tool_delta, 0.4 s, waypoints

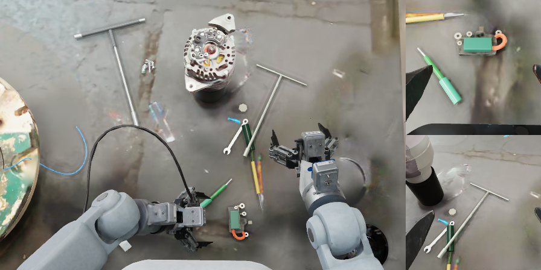R 204 1225 301, -12 60 79, 99 0 15, 101. L 20 1375 109, 67 75 3, 5 0 -100, 101. Camera 1456, 0 97 22, 100 0 0

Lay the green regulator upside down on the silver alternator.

L495499586500500500500
